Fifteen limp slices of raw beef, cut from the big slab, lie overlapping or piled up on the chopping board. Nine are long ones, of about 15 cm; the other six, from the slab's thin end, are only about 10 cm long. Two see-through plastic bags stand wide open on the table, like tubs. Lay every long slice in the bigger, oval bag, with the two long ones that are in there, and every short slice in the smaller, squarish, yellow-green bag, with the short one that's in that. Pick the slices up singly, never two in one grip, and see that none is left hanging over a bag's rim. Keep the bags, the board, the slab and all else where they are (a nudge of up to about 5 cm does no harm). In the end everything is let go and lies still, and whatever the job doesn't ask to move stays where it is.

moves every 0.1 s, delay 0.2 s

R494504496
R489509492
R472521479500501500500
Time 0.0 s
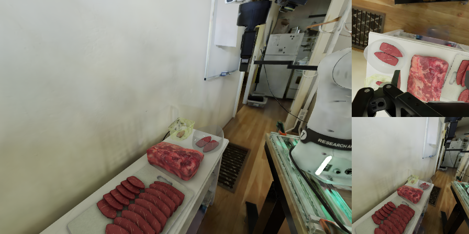C524 R560514373509598515462517409088e670440336

R457532468500502500500
R444543457501503499500
R436549452500504498500
R431551448500505498500
R428552447499505497500
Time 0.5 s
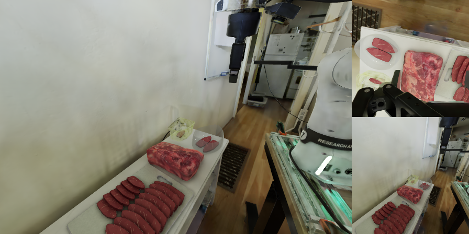C524 R547525363508598518461520410088e657435339

R426552448499506497500
R425551451499506497500
R424552453499506497500
R423552452499506498500
R422553451499506498500
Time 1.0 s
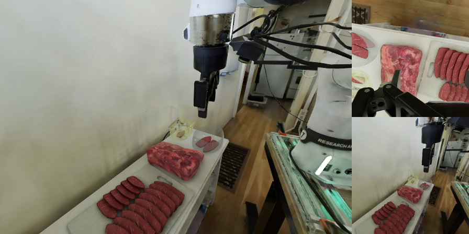C524 R523543343510598519457521412088e625430346

R422554450499507498500
R422555448500507498500
R423556447500507497500
R426556449501507497500
R426556452502506497500
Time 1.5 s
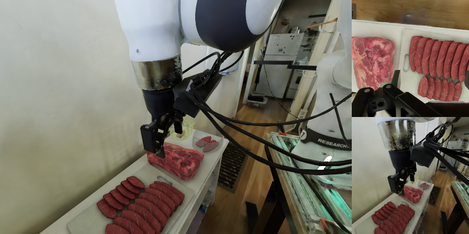C524 R498562325512598518452521415088e589441355

R428560455503506497500
R430563458503506497500
R437570464503506498500
R444576470503505498500
R458573482503505498500
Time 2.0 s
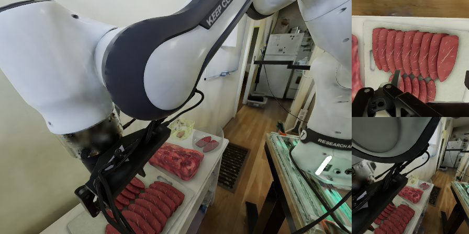C524 R475584308515597517448523417088e563467349

R470568491503504499500
R481550499503503500500
R488533503503502500500
R491514503
R492501503
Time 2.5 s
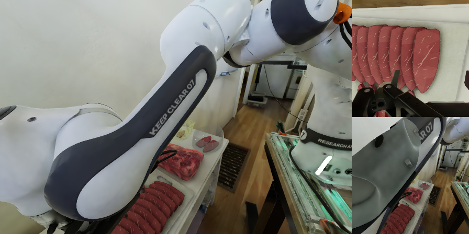C524 R467609303518597517446525420088e553492341

R494496503
R496495503
R498496503
R500497503
R500499503
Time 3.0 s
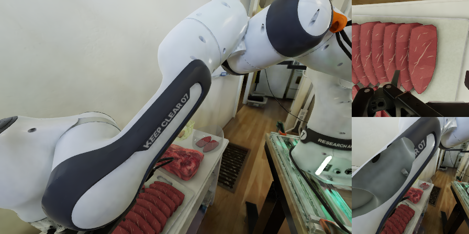C524 R465610303517597517445524420088e552496340

R500500502
hold
hold
hold
hold
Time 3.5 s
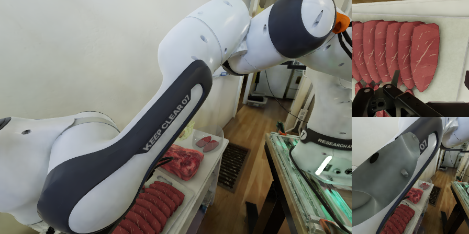C524 R465609303517596520446526420088e552497339

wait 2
R501507502
R502514504501501501500
R504531509502502501500
R506545512503503502500
R505548510501502503500
R505545508
R503533504
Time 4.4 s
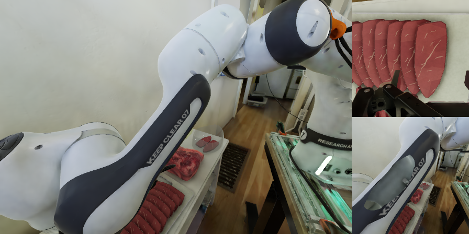C524 R467619307518596523443529423088e552500339

R502522503
R500510500
R499504499
R498501498
R498500498
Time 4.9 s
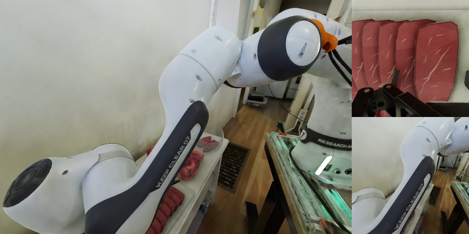C524 R468629309518596523443529423088e551505339

R498500498
R498500498
hold
hold
R502500500
R503500501
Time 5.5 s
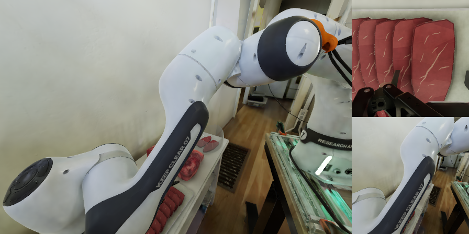C524 R467629308516596522443527423088e551505339

R503499501
R502498501
R501497501
R501497501
R501497501
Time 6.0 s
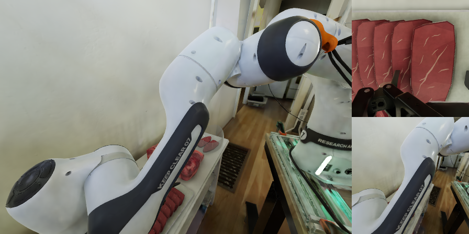C524 R468629308516596522443527423088e551505339

R501498501
hold
hold
hold
hold
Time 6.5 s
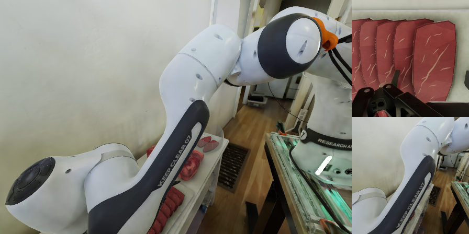C524 R468629309516596522443527423088e551504339

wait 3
R499500499
hold
R499500499500500500491
R499500499500500500491
R499500499500500500460
R499500499500500500463
R499500499500500500465
R499500499500500500474
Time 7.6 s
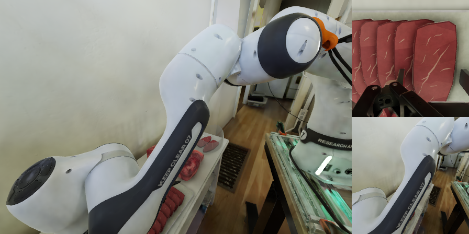C524 R468629309516596522443527423073e551504339

R499500499500500500483
R500500499500500499486
R500500499500500499486
R500500499500500499486
hold
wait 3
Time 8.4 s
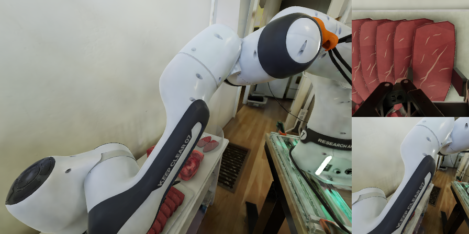C524 R468628309516596522443527423056e551504339

R500495499
R500488499
R500466499499500501490
R500446499498500501490
R505424504495500503490
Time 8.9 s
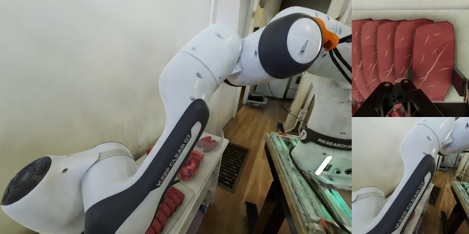C524 R467627308516596522442527423056e552501340

R512409510492500504490
R529416530490499506490
R544429549489499507490
R561456567489498507490
R582482576490497504490
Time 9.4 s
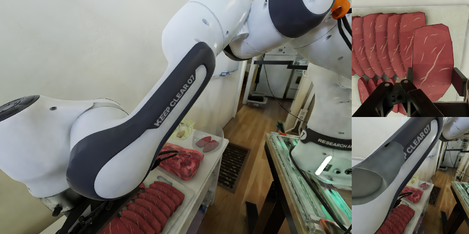C524 R461598310506599512439514422056e556482348

R594505568492496501490
R597518555494496498490
R579514534495497499490
R552500521496498501490
R530490510498498503490
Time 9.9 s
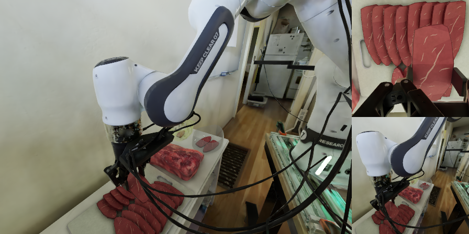C524 R480596334502600502439503421056e567460364

R518487504499498503490
R512488501499498503490
R510490500
R508492501
R508493501
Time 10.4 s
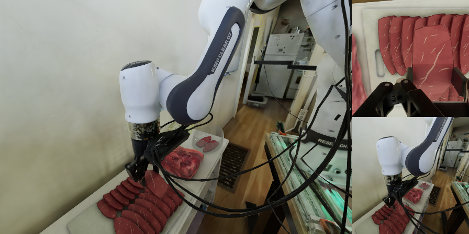C524 R485595337502600501440502420056e571455366

R508494502
R506496502
R504497501
hold
hold
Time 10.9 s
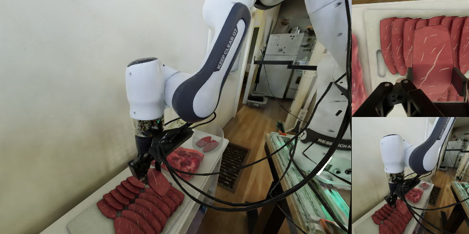C524 R487594337500600500440500420056e573453366

R498501499
R498502499
R498502499
R498502499
R498502499
R498502499
R498502499
R498502499
R503502507500503499490
R508502514500505499490
R523502534500512498490
R538501552500519498490
R552499569501528498490
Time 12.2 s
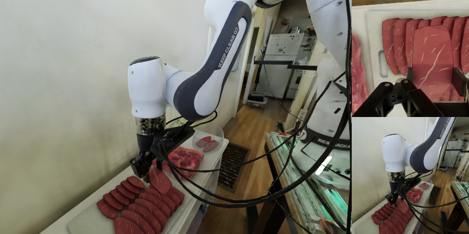C524 R488594339500600500439500421056e574452367

R561495578502534498490
R567491581503539497490
R568489579503542497490
R568488577504545496490
R567489575504547496490
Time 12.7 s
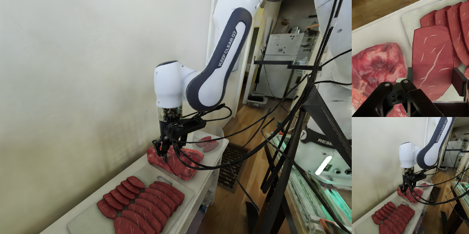C524 R505597365505600497415502448056e582447373

R566490574503547496490
R565491573503548496490
R564492573503547496490
R562492573503546496490
R561492572502544496490
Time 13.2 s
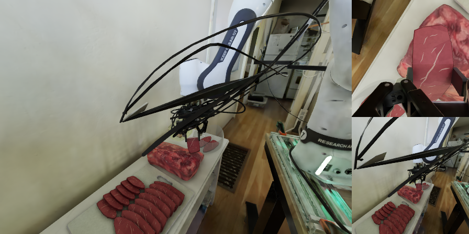C524 R528596395509599495400509503056e593441378

R560493572502542496490
R557498567502537496490
R555503561501533496490
R543525541500524497490
R531547525500517497490
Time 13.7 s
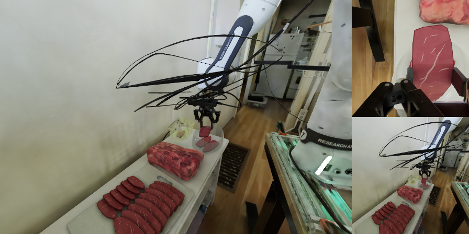C524 R553596428509599492418512556056e599441385

R517565509500510498490
R508577499500506498490
R503569497500503498490
R500557499500503498490
R498540502
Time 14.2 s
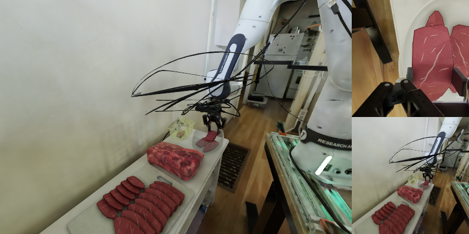C524 R563611433509599491426513566056e596447394

R496528504
R495515504
R496508503
R496503502
R498502501
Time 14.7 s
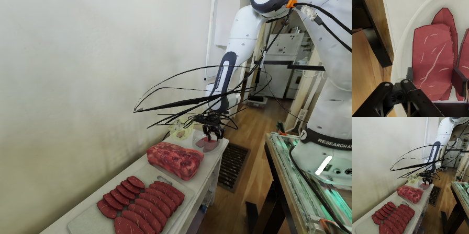C524 R563625432510599490426514566056e589458402

R498502501
R498502501
R498502501501501499514
R499502501501500499511
R500501501500500499511
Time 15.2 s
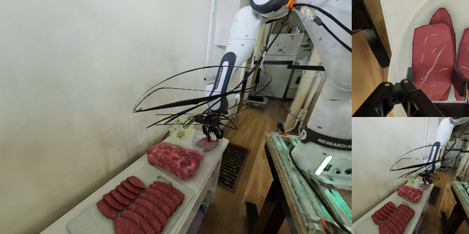C524 R563625432510599490427514567056e588458402

hold
R502501500
R502500500
hold
hold
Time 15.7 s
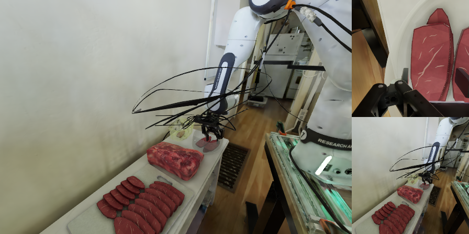C524 R562626433510599491428514568067e588459402

hold
hold
hold
hold
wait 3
R500491501
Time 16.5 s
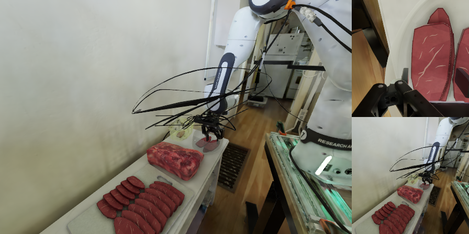C524 R563626432511599490428515567067e588457401

R499482502
R496458503
R493435505
R483422494501498501521
R476419480501497501521
R465436452501491500519
R456455431501485500510
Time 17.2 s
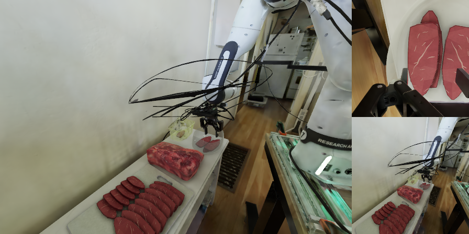C524 R558609434511599489427516566078e592450394

R451475417501480499500
R450488413501477499500
R450495416501474498500
R450496420501473498500
R448497424501471498500
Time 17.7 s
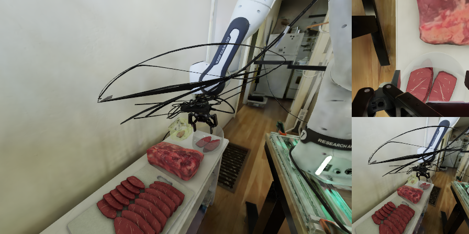C524 R539599406516599494412517545088e592442379

R444498426501470498500
R441500426500469498500
R439503425500468498500
R438504424500467497500
R438506424499466497500
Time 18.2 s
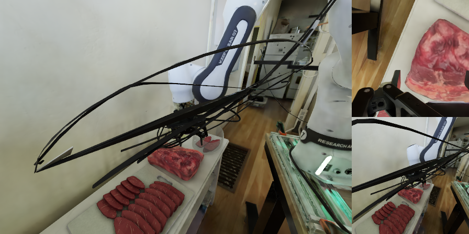C524 R522597379519598501402519511088e586443369

R437506423499465497500
R436507423498465496500
R436507423498466496500
R435508422498466496500
R434512421498467496500
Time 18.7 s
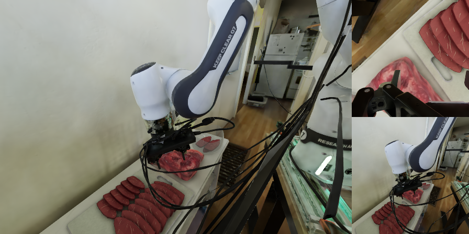C524 R499596347520597512409524466088e573453359

R434517420498468496500
R440533426498471496500
R445548432498474497500
R460567453498477497500
R472580471498480497500
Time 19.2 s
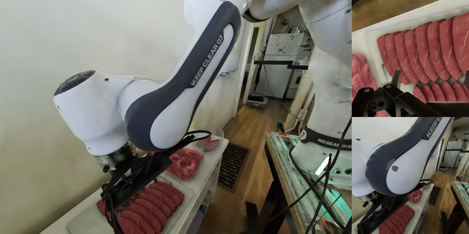C524 R479600320518596521429527435088e561470348

R483575487498486497500
R488565495498491499500
R488545495497495500500
R489530493497496501500
R489515491497496502500
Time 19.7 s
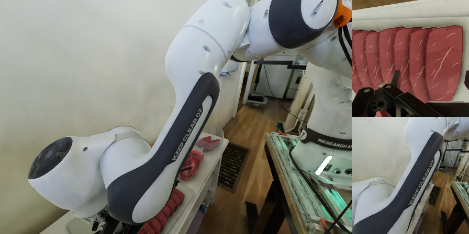C524 R475623315519595524440530426088e553490341

R491507490497496502500
R492504490498497502500
R494503491498497502500
R495504491498497501500
R497505492498497501500
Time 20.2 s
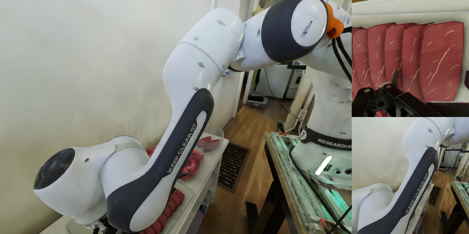C524 R474628316518596523441529425088e552496341

R497504493498498501500
R498504495
R499502497
hold
hold
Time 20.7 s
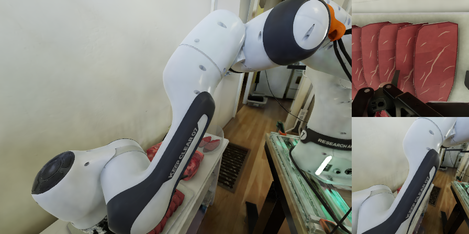C524 R473629314516596523442528423088e552497340

hold
hold
hold
hold
R501499500500500500491
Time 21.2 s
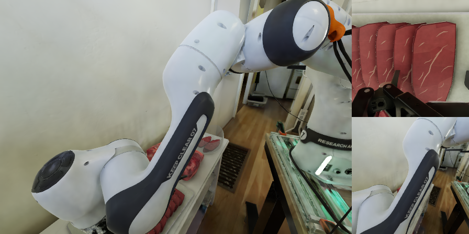C524 R472629313516596522442527423088e552497340

R500499500500500500491
R500499500500500500460
R500499500500500500463
R500499500500500500465
R500499500500500500474
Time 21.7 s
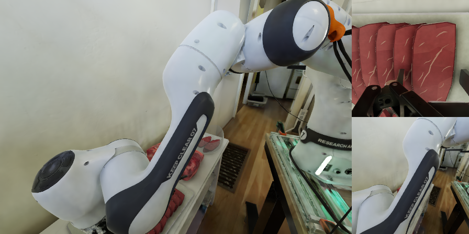C524 R472629313517596522442527423073e552497340

R500499500500500500483
R501500500500500500486
R501500500500500500486
R501500500500500500486
R501500500
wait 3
R500492500
R500485499
R500464499499500501490
R500444499
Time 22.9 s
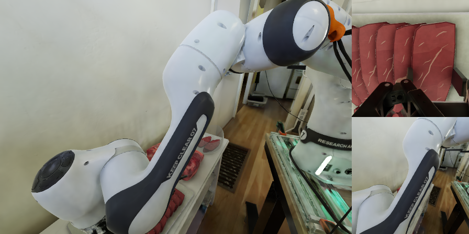C524 R472628313516596522442527423056e552495340

R506423503495500503490
R513409509493499504490
R529417529490499505490
R543429548489499506490
R557455564489500506490
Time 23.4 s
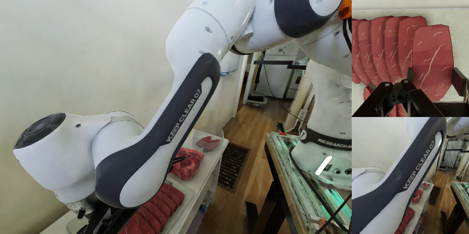C524 R468609312511598517441520422056e555483344

R566475571490500506490
R565488563492499505490
R559492551493499504490
R545492532495499503490
R532490518497499503490
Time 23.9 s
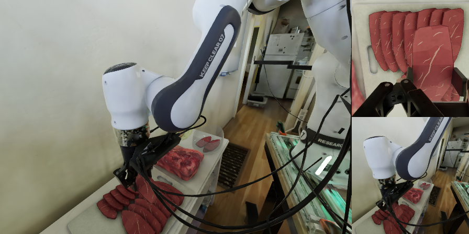C524 R482597336503600504439505421056e568458360

R519489505498498502490
R511489498
R505490495
R503491495
R502492497
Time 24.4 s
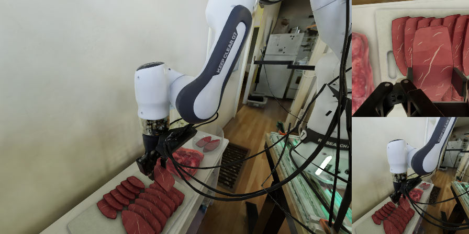C524 R491596343501600501439501420056e574452364

R501493498
R501495500
R500498500
R500500500
hold
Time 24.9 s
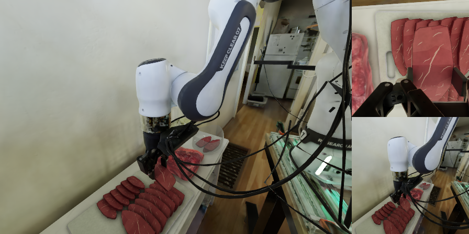C524 R491594342500600500440500420056e576450364

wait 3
R504501507500503500490
R508501514500505500490
R521501534500512501490
R532499551501519502490
R544498568501528503490
R552496576501534503490
